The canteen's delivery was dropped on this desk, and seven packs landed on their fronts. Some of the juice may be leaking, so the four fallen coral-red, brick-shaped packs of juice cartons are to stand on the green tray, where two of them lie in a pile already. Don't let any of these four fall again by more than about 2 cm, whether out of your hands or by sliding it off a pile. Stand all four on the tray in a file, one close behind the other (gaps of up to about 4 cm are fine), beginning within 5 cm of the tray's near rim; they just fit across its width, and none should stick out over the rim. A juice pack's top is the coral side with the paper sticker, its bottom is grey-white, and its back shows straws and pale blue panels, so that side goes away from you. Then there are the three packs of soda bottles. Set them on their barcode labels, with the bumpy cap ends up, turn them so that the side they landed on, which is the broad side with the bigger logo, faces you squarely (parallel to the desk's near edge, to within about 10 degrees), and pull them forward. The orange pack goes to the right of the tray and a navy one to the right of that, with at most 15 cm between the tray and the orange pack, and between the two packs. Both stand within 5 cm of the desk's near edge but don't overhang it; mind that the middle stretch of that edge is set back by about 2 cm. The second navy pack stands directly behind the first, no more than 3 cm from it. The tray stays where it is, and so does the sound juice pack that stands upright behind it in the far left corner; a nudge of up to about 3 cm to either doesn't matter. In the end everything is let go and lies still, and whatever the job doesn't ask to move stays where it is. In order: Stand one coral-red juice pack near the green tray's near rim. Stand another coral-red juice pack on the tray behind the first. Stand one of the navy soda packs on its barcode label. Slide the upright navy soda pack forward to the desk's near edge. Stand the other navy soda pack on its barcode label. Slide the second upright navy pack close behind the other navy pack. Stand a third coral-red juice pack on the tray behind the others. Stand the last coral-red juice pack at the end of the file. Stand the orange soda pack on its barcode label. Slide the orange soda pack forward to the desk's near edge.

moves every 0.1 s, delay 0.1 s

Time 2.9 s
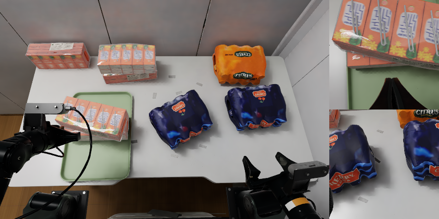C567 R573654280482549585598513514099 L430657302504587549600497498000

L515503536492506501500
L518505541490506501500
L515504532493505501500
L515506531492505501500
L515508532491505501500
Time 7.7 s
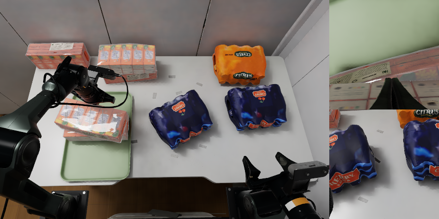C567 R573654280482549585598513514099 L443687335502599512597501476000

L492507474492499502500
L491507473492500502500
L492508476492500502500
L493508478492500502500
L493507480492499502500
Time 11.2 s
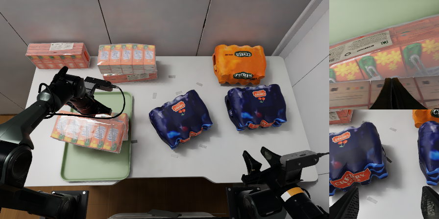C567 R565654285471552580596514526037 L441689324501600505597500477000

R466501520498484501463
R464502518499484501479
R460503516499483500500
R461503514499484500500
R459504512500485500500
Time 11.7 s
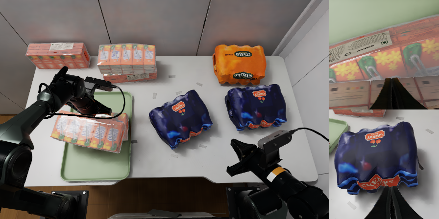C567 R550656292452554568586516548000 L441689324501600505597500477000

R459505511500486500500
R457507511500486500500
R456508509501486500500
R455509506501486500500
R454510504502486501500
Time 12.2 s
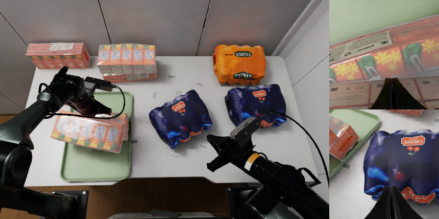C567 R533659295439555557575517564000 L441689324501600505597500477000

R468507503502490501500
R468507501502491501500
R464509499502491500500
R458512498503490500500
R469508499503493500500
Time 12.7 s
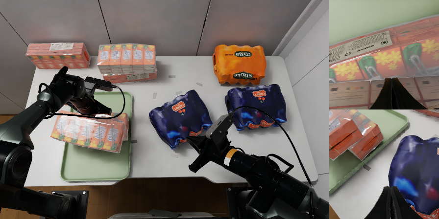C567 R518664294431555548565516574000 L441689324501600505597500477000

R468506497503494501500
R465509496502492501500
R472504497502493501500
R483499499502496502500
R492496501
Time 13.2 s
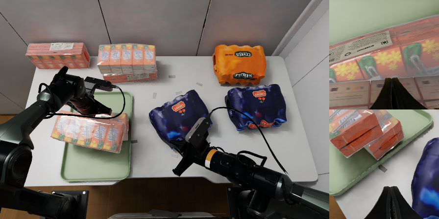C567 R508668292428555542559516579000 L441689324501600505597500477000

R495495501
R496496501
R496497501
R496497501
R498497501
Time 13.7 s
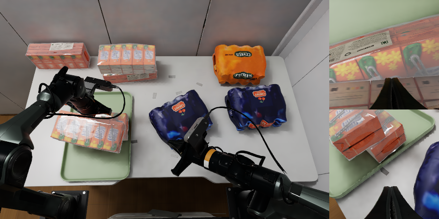C567 R507668292427554542558515580000 L441689324501600505597500477000

R499498500
hold
R486504496502498499500
R475507494502496500500
R476507494503498499500
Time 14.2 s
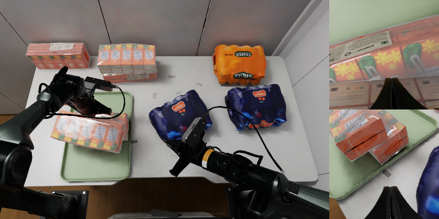C567 R502669291425553540554514583000 L441689324501600505597500477000

R486504497
R481506496503501498500
R471509493503499498500
R476508495503498499500
R474508493503498499500
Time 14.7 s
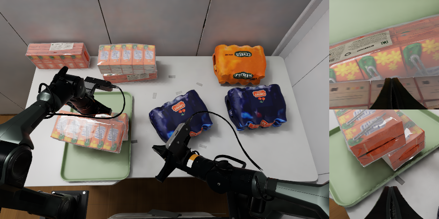C567 R493672288426553541553510584000 L441689324501600505597500477000

R470510490503498499500
R463512486504497499500
R474509491503498499500
R474508491503498500500
R470510490503498500500
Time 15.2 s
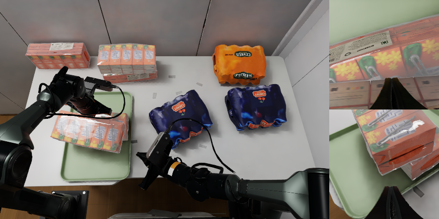C567 R481676284424552540550506586000 L441689324501600505597500477000

R464512487503498499500
R475509491
R474510494501500500500
R470512495502499500500
R463515493503499500500
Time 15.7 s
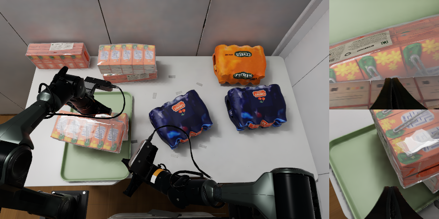C567 R468680279424551540548503588000 L441689324501600505597500477000

R475511495
R477511501
R479512507501500500500
R477512509
R480511508501499500500
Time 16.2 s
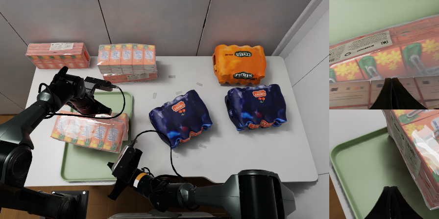C567 R456686278423550539546500589000 L441689324501600505597500477000

R486507508
R491506510
R493505511
R494505511
R496505510
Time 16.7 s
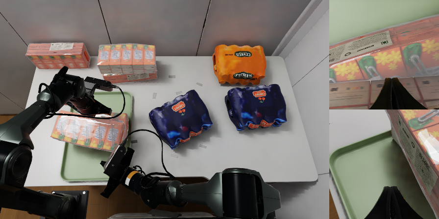C567 R451689280422549539545500589000 L441689324501600505597500477000

R496505509
R496505509
R496505509
R499504506
R501503504
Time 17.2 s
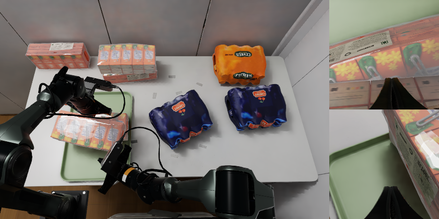C567 R449690283422549540545499589000 L441689324501600505597500477000

R502502503
R502502503
R502502503
R502502502
R501501501
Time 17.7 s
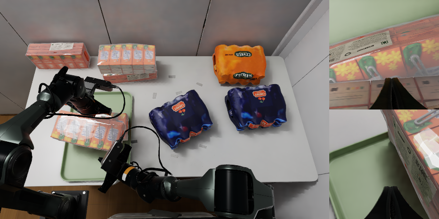C567 R449691283423550539545500589000 L441689324501600505597500477000

hold
hold
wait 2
R501499504
R501499507
R501500509
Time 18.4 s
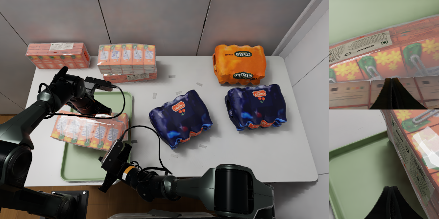C567 R449691284423550539545500589000 L441689324501600505597500477000

R501499509
R500499507
R500499506
R500499505 L501498505
R500499505 L502496510
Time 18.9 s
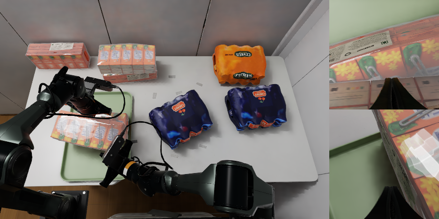C567 R450691288423550539545500589000 L441689324501600505597500477000

R500500507 L503488515
R500500509 L504482517
R500499510 L503478515
R501500510 L503478512
R501501509 L502482509
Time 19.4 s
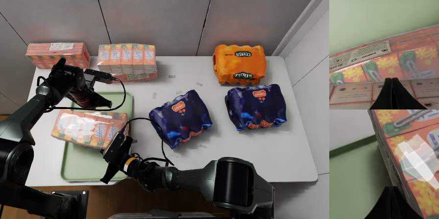C567 R450691291423550539545500589000 L442682329501600506597500477000

R500501507 L501485506
R500501506 L501488504
R500501505 L501489504
R500501506 L501490504
R500500506 L501493504
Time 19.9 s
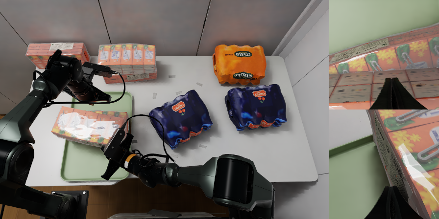C567 R450691292423550539544500590000 L442676330501600505597500477000

R501500507 L501493503
R501500509 L500492503
R502501510 L500491503
R502501510 L501493503
R502501509 L501495503
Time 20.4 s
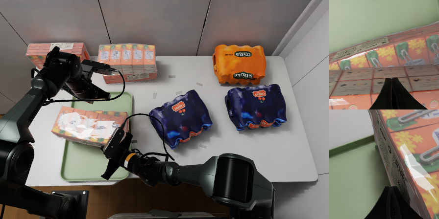C567 R450691293422550538543500590000 L442674330501600504597500477000

R502501509 L500497503
R502501509 L500497503
R502501508 L501497503
R502501505 L501498503
R501501503
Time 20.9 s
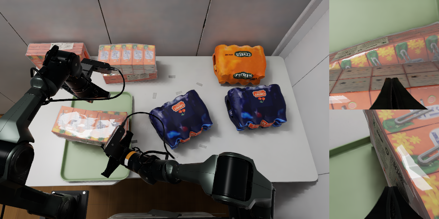C567 R450691295423550539545500590000 L442673331501600505597500477000

hold
hold
hold
hold
hold
hold
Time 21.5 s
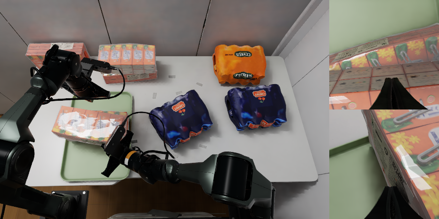C567 R450691295423550539545500589000 L442673331501600505597500477000

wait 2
R508495488 L487498492500496496540
R514490477 L475495484501493493540
R520486466500499499500 L466493477502490489540
R512486470 L478494482503493491540
R514481470501494499500 L480495483504493491540
R521476472501492498500 L478495481505491490540
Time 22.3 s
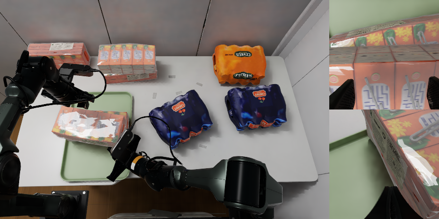C567 R457688290424551541548500588000 L431671324509599505599492487076

R527473471501491497500 L473495477505490488523
R530477482501491494500 L472495476505488488509
R532482494501491491500 L474496476506488488500
R532486503501491490500 L476497476506488489500
R531491513502493489500 L479499476506489489500
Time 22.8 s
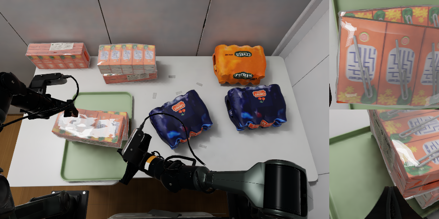C567 R470678290425555537542497591000 L419669313522597513597477503099

R528496518502494489500 L481501476505489489500
R527498521503495488500 L483503475505489489500
R527499522502496489500 L486506476505488489500
R526498522503495491500 L490509477505489489500
R515496511502495495500 L497507485504493492500
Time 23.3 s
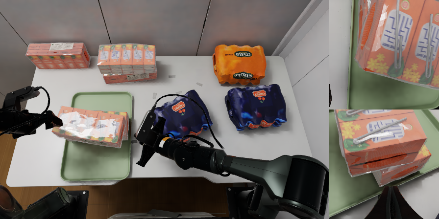C567 R483679304434564538541488591000 L410671303531592523592465518099

R504494499501495498500 L502503493503497495500
R496493491501495500500 L504500498502499497500
R494493489501495500500 L505499499
R493493489501495500500 L505500499
R493494489501495500500 L505500499
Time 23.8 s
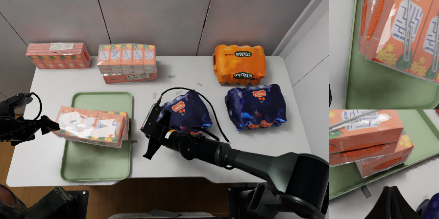C567 R485679306435565538540487591000 L410672302533591526590461519099

R494495490500495500500 L504500499
R496497492500497500500 L502500499
R498498496
R499499498
hold
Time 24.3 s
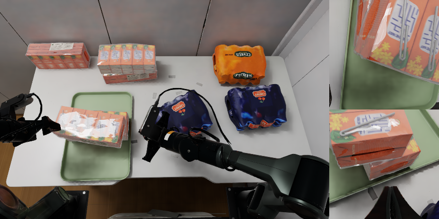C567 R484677304433565536537487592000 L410672302534590527590460519099

R511500510501501496500 L500504495501497497500
R522499521502502492500 L500509490502495494500
R527500527502502491500 L500513487502493492500
R523499524502504491500 L500509491502496495500
R525499525503505491500 L500509491502495495500
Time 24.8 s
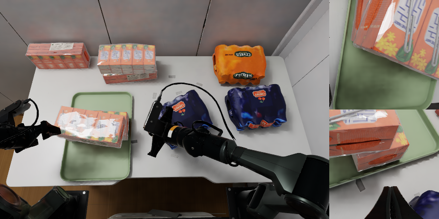C567 R490677310438569538534481592000 L411676298539587530585453524099

R530498528503505491500 L502512489502493493500
R536498532504505491500 L504517485502491490500
R538497532504504491500 L506519484503491489500
R539495530504504491500 L507518486503491489500
R539494529505503490500 L509518487503491488500
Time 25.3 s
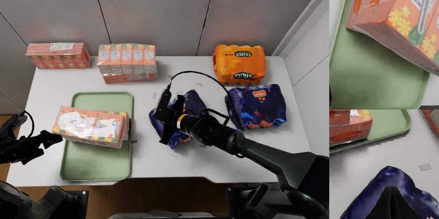C567 R502676321449574544536471589000 L413681292546580539575442532099

R539493528505503490500 L510517488503491487500
R540491527505503490500 L512515490503491486500
R540490526505503490500 L513513492502492486500
R538490524505503491500 L513510494502492487500
R535491521505502492500 L517508497502491484500
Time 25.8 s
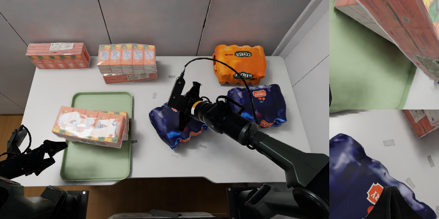C567 R517673332461576551534460585000 L418686288554569548559428538099

R533491519505502492500 L521506499503490481500
R522494513503502495500 L521503502503492481500
R513497508501502497500 L519501503503493484500
R506499504 L517500504502494486500
R504500503 L517499504502495486500
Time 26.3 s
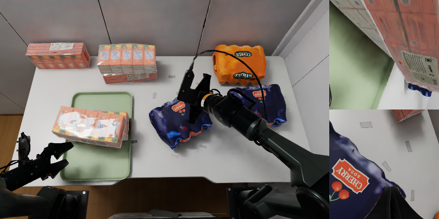C567 R524670336467577555532454583000 L426688289561554558536416540099

R504500502 L522501504500493484500
R503500502 L528504503499490481500
R503500502 L524506511498492485500
R502500501 L517506518499495491500
L509506521499497495500
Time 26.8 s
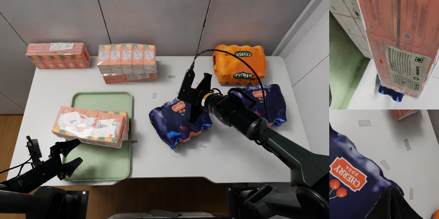C567 R525670337467577555532454583000 L434688293564541565515410541099

L507504516499498497500
L506504512
L507504510
L507504508
L506504507
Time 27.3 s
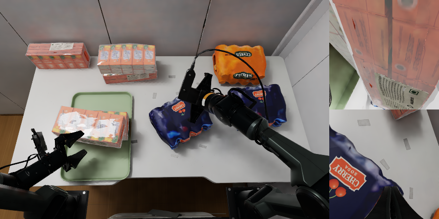C567 R525670337467577555533454583000 L436689300563539567512410542099

L505504507
L505504507
L505504507
L503504505
L502503503
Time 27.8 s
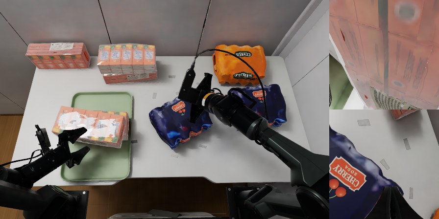C567 R525670337467577555533454583000 L437690302563539567511410543099

L501502501
L501502500
L501502499
L501502499
hold
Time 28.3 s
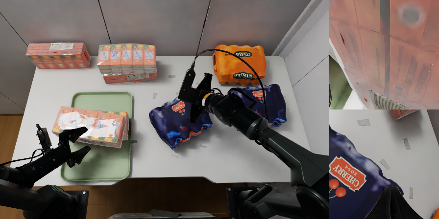C567 R525670337467577555533454583000 L437690303563539567510410543099

hold
hold
hold
hold
L500502504500499499500
L500504507499498498500
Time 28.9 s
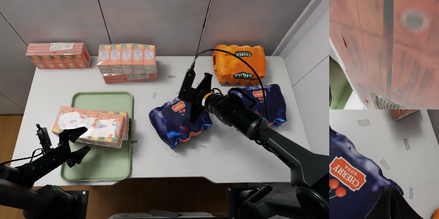C567 R525670337467577555533454583000 L438691303564539566510410543099

L499504507500497498500
L498502509500497499500
L498500510
L499500512
L499500512499497499500
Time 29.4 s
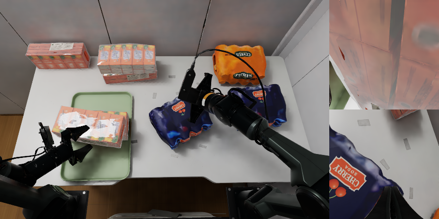C567 R525670337467577555533454583000 L438692305564538566510410542099

L499500512
L499500508
L498500505
L498500502
L498500502
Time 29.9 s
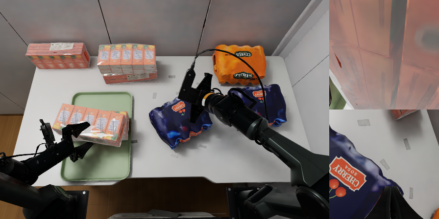C567 R525670337467577555533454583000 L439691308564538567509410542099

L498500502
L498500502
L498500502
L498500502
L498501501
